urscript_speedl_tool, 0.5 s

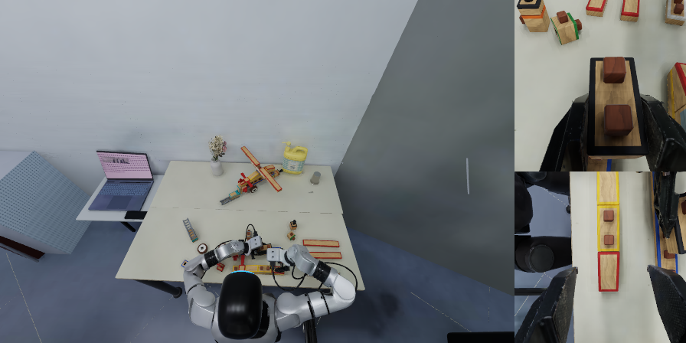R 78 915 245, -44 90 2, 5 1 100, 51. L 35 988 333, 85 51 14, 17 0 -99, 31. Camera 1066, 0 76 65, 100 1 0

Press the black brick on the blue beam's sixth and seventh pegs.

speedl(in_tool([0.000, 0.000, 0.000, 0.00, 0.00, 0.00]), a=5) # right
rq_move(95) # right
speedl(in_tool([0.007, 0.034, 0.035, -0.20, -0.01, 0.11]), a=5) # left
rq_move(255) # left
